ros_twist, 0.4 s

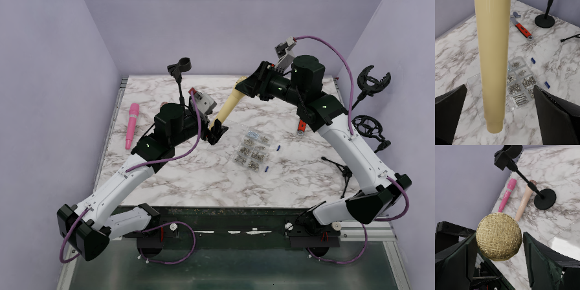R 333 -26 405, 67 72 -20, 47 -62 -63, 50. L 272 53 318, 62 -77 -16, -78 -63 -4, 79. Camera -186 60 936, 51 -1 -86, 0 -100 1

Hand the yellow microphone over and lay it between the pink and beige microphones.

right_twist: {linear: {x: 0.000, y: 0.000, z: 0.000}, angular: {x: 0.00, y: 0.00, z: 0.00}}
right_gripper: {position: 0.010}
left_twist: {linear: {x: 0.047, y: -0.055, z: -0.004}, angular: {x: 0.05, y: 0.04, z: -0.03}}
left_gripper: {position: 0.074}
